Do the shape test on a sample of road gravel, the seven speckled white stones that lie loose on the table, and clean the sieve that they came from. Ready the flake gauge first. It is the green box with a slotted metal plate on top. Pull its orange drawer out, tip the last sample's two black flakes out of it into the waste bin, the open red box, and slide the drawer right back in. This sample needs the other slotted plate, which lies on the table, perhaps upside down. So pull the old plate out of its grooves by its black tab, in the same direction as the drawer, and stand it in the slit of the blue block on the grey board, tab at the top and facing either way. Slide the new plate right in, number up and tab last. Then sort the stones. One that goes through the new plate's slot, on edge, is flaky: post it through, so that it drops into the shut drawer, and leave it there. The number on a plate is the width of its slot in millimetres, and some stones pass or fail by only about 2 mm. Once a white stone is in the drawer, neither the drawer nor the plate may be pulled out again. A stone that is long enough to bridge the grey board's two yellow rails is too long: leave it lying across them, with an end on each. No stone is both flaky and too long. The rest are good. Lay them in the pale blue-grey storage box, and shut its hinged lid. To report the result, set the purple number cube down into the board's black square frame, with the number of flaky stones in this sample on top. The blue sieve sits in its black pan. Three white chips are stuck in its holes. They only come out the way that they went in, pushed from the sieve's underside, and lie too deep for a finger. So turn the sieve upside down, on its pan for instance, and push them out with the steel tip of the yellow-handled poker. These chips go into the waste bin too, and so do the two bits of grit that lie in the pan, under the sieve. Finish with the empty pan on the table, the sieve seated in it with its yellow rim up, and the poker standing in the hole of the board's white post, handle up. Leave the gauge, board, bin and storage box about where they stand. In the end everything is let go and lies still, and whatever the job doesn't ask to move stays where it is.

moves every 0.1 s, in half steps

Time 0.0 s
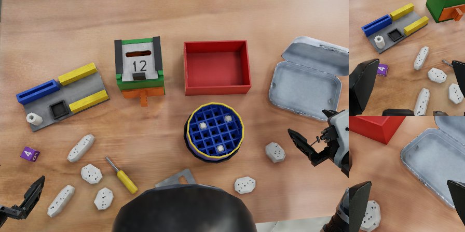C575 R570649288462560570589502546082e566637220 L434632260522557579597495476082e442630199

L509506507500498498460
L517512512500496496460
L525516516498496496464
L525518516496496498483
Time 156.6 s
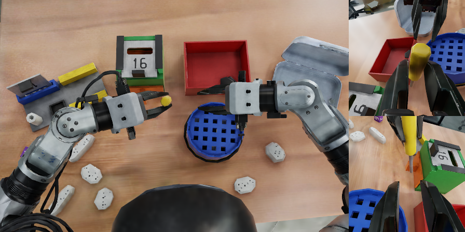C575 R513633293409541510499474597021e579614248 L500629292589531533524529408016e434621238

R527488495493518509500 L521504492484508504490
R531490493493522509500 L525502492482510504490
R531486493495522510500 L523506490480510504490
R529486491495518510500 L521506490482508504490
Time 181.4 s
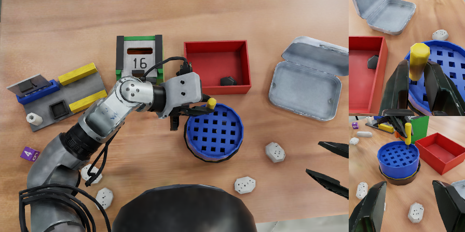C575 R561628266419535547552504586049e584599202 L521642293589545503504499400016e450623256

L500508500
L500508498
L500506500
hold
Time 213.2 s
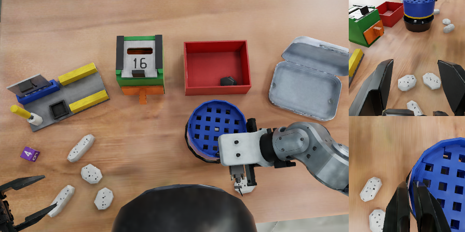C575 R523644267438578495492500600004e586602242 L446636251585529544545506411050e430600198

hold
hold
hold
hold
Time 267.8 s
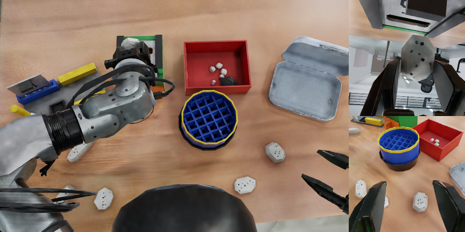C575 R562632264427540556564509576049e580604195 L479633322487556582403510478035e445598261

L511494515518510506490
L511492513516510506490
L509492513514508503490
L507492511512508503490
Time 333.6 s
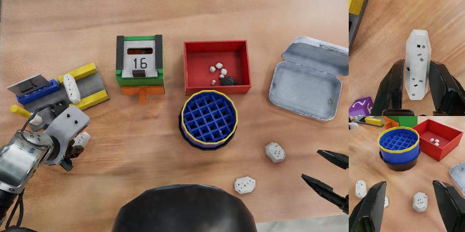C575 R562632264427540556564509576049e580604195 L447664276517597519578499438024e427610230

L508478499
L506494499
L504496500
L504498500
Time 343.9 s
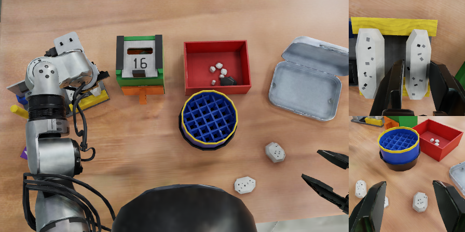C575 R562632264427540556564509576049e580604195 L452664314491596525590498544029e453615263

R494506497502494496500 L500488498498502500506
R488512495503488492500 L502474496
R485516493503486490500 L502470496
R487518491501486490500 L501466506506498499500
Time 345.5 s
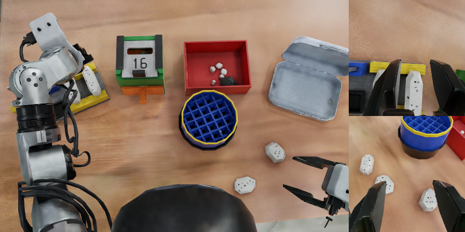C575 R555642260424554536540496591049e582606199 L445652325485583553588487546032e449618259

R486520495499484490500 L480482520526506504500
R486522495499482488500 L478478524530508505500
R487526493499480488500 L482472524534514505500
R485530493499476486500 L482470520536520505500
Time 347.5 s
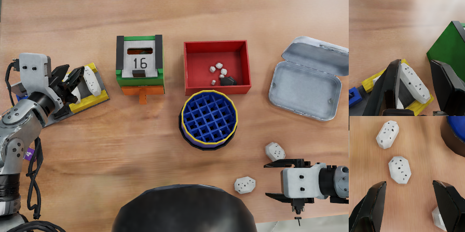C575 R549656257432573505500493600049e586607211 L449645315531547583595476478032e432622232

R494508497499492494500 L501492472508514501500
R494508495499492494500 L501488472508516499500
R494508497499492494500 L501486472508516499500
R494506497500492496500 L499488472508514501500
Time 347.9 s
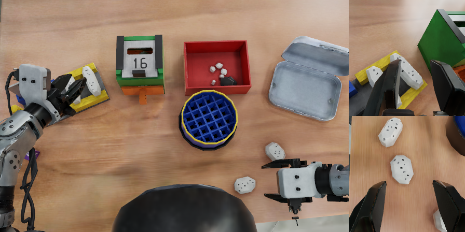C575 R548657257434575502497494600049e587607212 L451645309540544580591476467032e430621227

R494506497500492496500 L499488470508512501500
R494504497500492496500 L497486472508512501500
R494504497498492496500 L495486471508512501500
R494506497498494496500 L495486471508512501500
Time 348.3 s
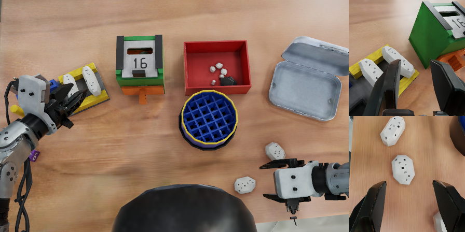C575 R548658256436577500493495600049e587607213 L452645303547542577588476459032e429620222

R494506497498494496500 L495488469506512501500
R496504498500494498500 L494488481506508501500
R496502500500494498500 L494488481506506501500
R496504500500494498500 L492490477506508501500
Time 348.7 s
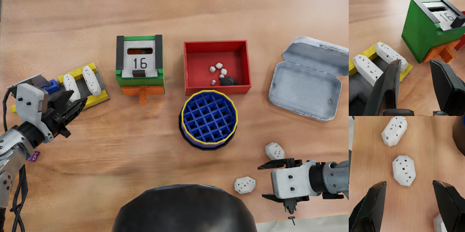C575 R547658256437577498491495599049e587607214 L453644299553540575585476453032e429619219

R498504498498494496500 L493490469506510503500
R498506498498496496500 L491486471508510503500
R498504498498496496500 L493488469506512503500
R496504498500494496500 L493488469506512503500
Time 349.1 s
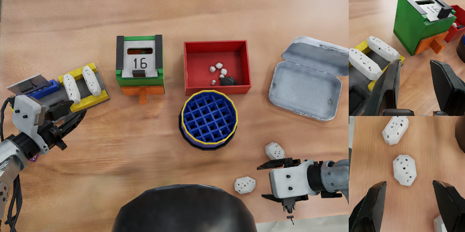C575 R547659256438578497489496599049e587608215 L453644293559539571581477446032e429617214

R496502498500494496500 L493490473506510503500
R496504498500494496500 L491488473506508503500
R496502500500494496500 L489486473506508503500
R496502500500494498500 L487488469506508503500
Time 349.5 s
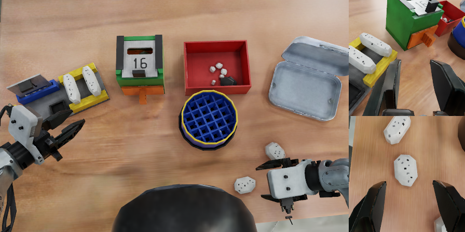C575 R547660256439579495487496599049e587608216 L453643287563538568577478440032e429616211

R496502498498494498500 L487486471508508503500
R496504498498494498500 L487486469508508503500
R498504498498494496500 L487486469506510503500
R498504498498496496500 L487488469506510503500
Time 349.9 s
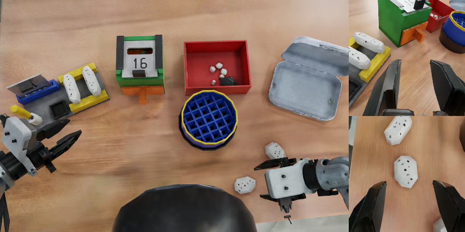C575 R546660256440580494485497599049e587608217 L453641282568536564573480434032e429615207

R500504498 L486490475506506503500
R498502498500496498500 L484492474506504503500
R498502498500494498500 L483490472504506504500
R498502498500494496500 L483488468504506504500
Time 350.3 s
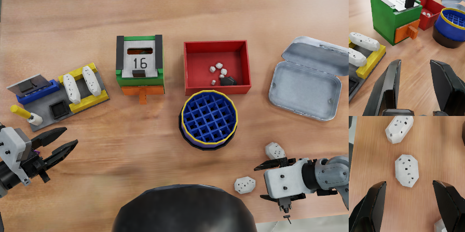C575 R546660256441580493484497599049e587608217 L452640277571535562569483430032e430614204

L483488466504506504500
R498502498 L483488466506506505500
R498502500500498498500 L483486468506508505500
L483488468506506505500
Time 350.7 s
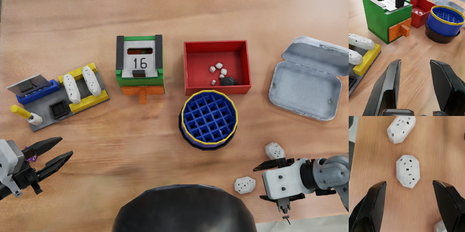C575 R546661255442581491482498598049e588608218 L451638271574534559565486426032e431613200

R498502500500496498500 L481490472504504504500
L483492472504504504500
L482492474
L482494474502502504500
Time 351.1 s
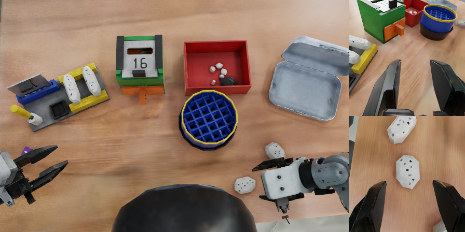C575 R546661256443581491481498598049e588608218 L450636267576533556562488423032e432612198

L484494478
L484496480502502504500
R498502500 L484496480
L484498480500500502500
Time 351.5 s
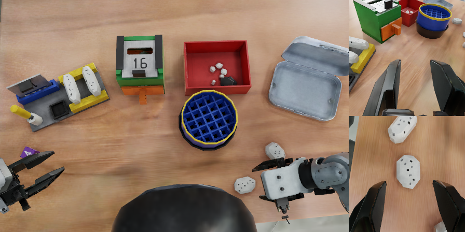C575 R546661255443582491481498598049e588608218 L449635264577533555560490421032e433612196

L486498483500500502500
L485498485e499482492
R500500500500500500500 L485498485500500504500e499478494
L487496487
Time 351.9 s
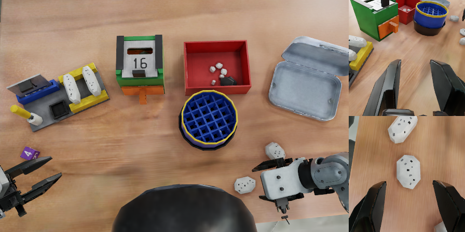C575 R546661255443582490481498598049e588608218 L448635262578534553559491420032e433610195

L489494491
L489496489500498500500
L487496489
R500500500500498498500 L487498489500498500500
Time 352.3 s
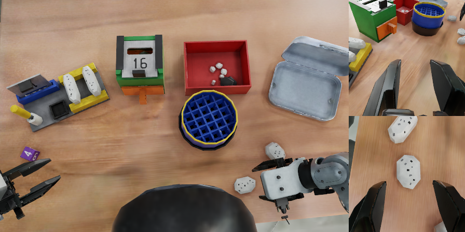C575 R546661255443582490481498598049e588608218 L448634261578533552558492419032e433610195

L487498489
L487498487500498502500e498478496
L487498487e496474496
L487496491
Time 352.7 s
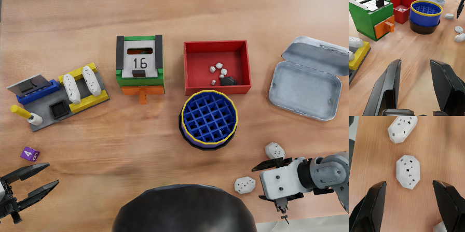C575 R545661255444582490480498598049e588608219 L447634259579533551556493418032e433607194

L489494493500498500500
R500502500 L489496491
L489498491
L488498495
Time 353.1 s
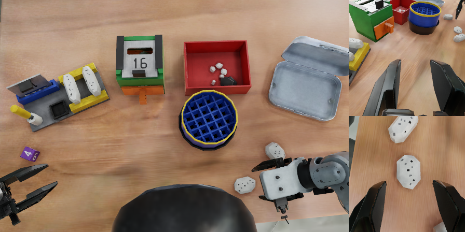C575 R545661255444582490480498598049e588608219 L447633258579533551556493417032e433607194

L488500495
L488500497
L490500497
L492500497
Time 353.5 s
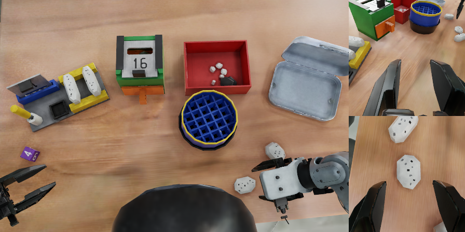C575 R545661255444582490480498598049e588608219 L446634258579534552557493418032e433607194

L496500498
hold
hold
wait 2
R498504500
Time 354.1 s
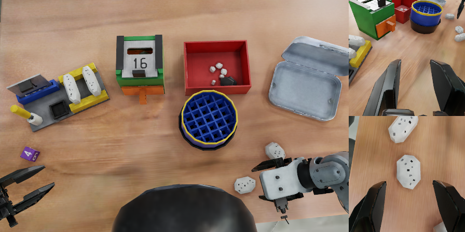C575 R545661255444582490479498598049e588608219 L446634257578534552557493418032e433606194

R496508498
R494512497
R492514497
R492516499
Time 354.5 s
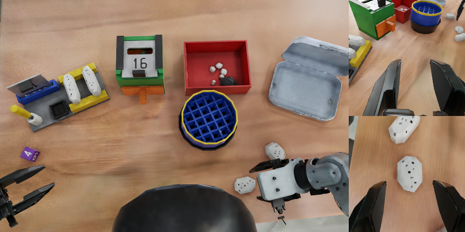C575 R544663255444582490479498598049e587609219 L446634257578534552557493419032e433606194

R494512499
R496512498
R494512497
R492514497
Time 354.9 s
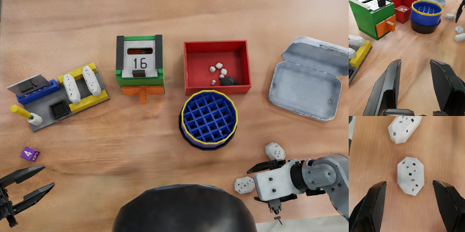C575 R544665255444582490479498598049e587611219 L446634257578534552557493419032e433606194

R494510499
R496510498
R496512498
R494514497
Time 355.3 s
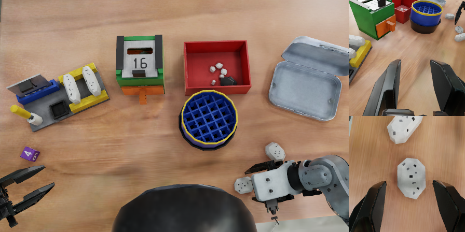C575 R543667254444582490479499598049e586612219 L446634257578534552557493419032e433606194

R494516499
R496516500
R498512498
R498512498
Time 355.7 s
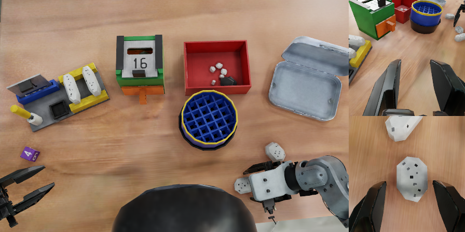C575 R543670254444582490480499598049e586614219 L446634257578534552557493419032e433606194

R496512500
R496510500
R498514498
R500500500500500500500
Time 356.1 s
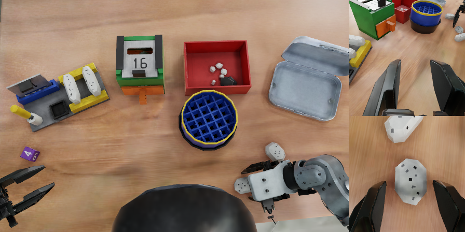C575 R542670255443582489477497597049e586614220 L446634257578534552557493419032e433606194

hold
hold
hold
R502500498500500500460
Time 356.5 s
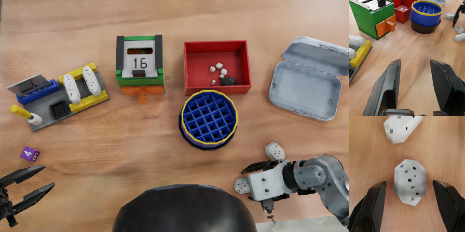C575 R542670255443582489478498597043e586614220 L446634257578534552557493419032e433606194

R502500498500500500460
R502500504502500500463
R502500504502500500467
R502500504502500500467
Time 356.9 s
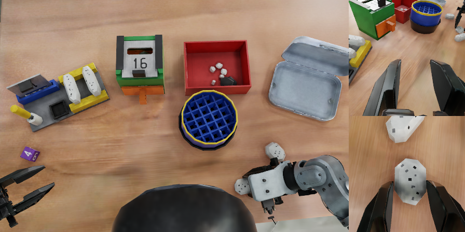C575 R542670254443582489478498597033e586614220 L446634257578534552557493419032e433606194

R500500502500500500467
R500484502
R500470500
R496446498
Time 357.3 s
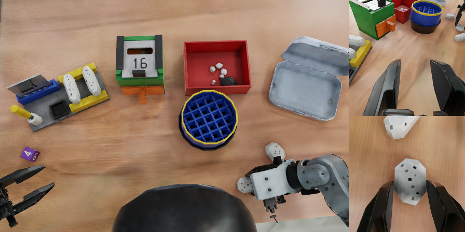C575 R543668255445583490479498598033e586612220 L446634257578534552557493419032e433606194

R490430497
R490446499
R488470499
R490488499
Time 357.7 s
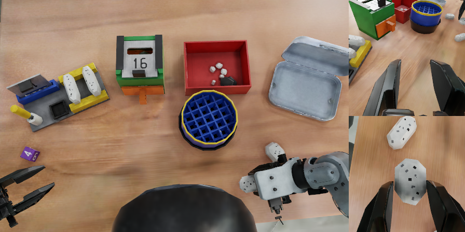C575 R543661255444583491479497598033e588608219 L446634257578534552557493419032e433606194

R494494495
R494496495
R494496495
R494496495
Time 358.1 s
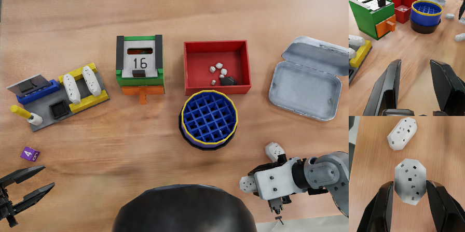C575 R543660255444582490479498598033e588608219 L446634257578534552557493419032e433606194

R496498498
hold
hold
hold
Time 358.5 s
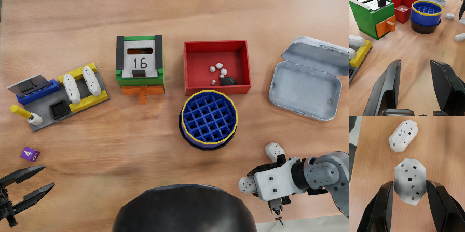C575 R542660255444582489478497598033e588608220 L446634257578534552557493419032e433606194

hold
R488484519506494499490
R478468538514488497490
R462444561522480496490
R455434572525476494490
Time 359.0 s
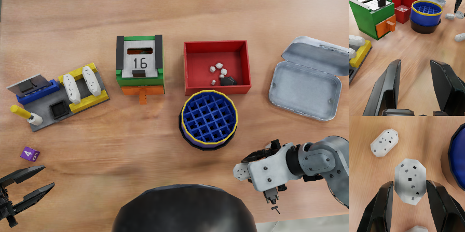C575 R537653264445583494469486594033e587609227 L446634257578534552557493419032e433606194

R453434576529474493490
R455444568527474493490
R460458558527478491490
R466466561527480491490e477482568
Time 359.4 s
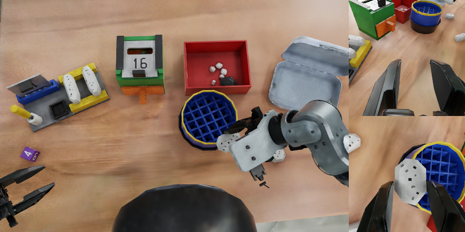C575 R528641276448585501452470583033e584609242 L446634257578534552557493419032e433606194

R480482542519488490490e488476545
R480484544523488492490
R471480549529486493490
R464472561539482492490
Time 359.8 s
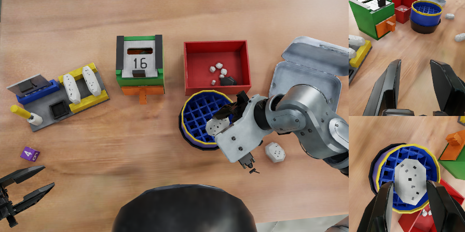C575 R522637284450586508443460571033e581606250 L446634257578534552557493419032e433606194

R466476559539480490490
R469482555539482492490e479484534
R467482555541482492490e479482530
R467486551543482492490
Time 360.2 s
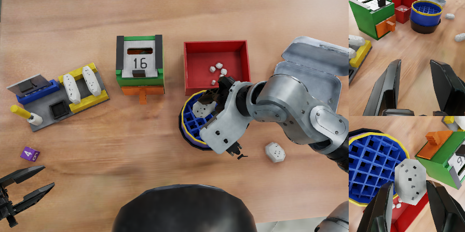C575 R515634292452585521432449553033e576604257 L446634257578534552557493419032e433606194

R465486551543482492490
R463486551545484492490
R463484553547484492490
R463486553547486490490
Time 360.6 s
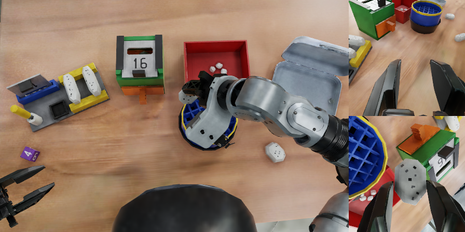C575 R509633298453581535425442531033e571605261 L446634257578534552557493419032e433606194

R463486553547488488490
R461486554548490484490
R458486556548490482490
R458488558546494478490
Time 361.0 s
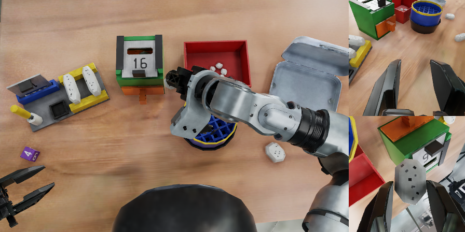C575 R501633305456575550417445511033e564605266 L446634257578534552557493419032e433606194

R458488560544496476490
R460490560543500472490
R464490563541502470490
R466494561537504467490
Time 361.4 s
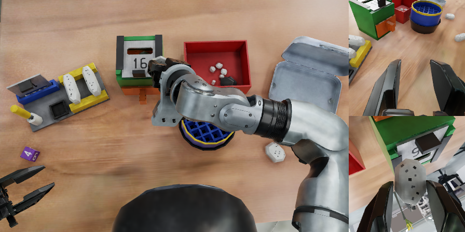C575 R493633313466569564409458497033e554605271 L446634257578534552557493418032e433606194

R468494559535506465490
R482492544525506474490
R486492541522506476490
R484490539520506478490
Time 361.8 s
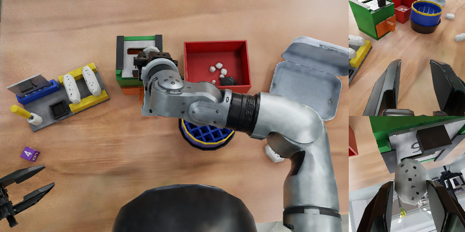C575 R488635319479566572403475495033e544603273 L446634257578534552557493418032e433606194

R478488536522504476490
R489486529517504486490
R493486527515504487490
R490484525513502489490
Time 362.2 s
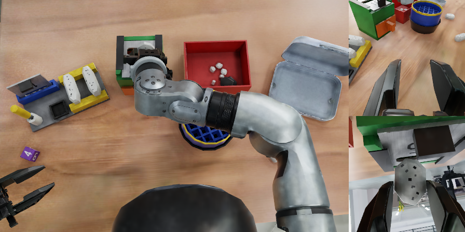C575 R486636322486564576401485495033e537602273 L446634257578534552557493418032e433606194

R486482525515502487490
R490482525515502489490
R488482523515502489490
R488482525515502489490
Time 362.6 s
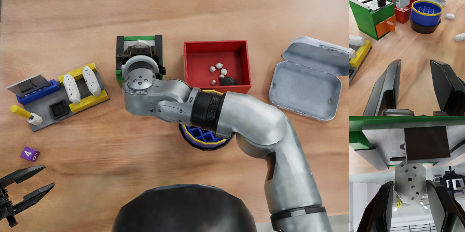C575 R484637324491561578400492495033e532602272 L446634257578534552557493418032e433606194

R488480523513502491490
R496480520511502495490
R499478514510500497490
R497478510508500499490
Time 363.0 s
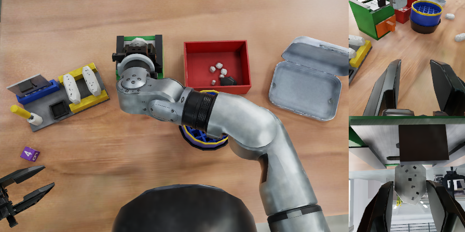C575 R483637325494560579400495495033e529601271 L446634257578534552557493418032e433606194

R497478512508500499490
R497478512508500501490
R497484508506500501490
R498490504
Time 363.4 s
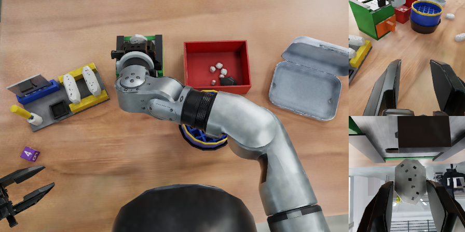C575 R483635326494558581400496495033e529601271 L446634257578534552557493418032e433606194

R500492504
R500496502
hold
hold
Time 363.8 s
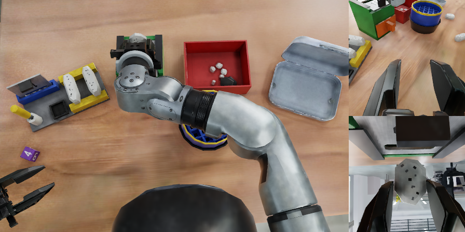C575 R483635327494558581400496495033e529601271 L446634257578534552557493418032e433606194

hold
R500502498
R500508498
R498512496
R499518494
R499518494
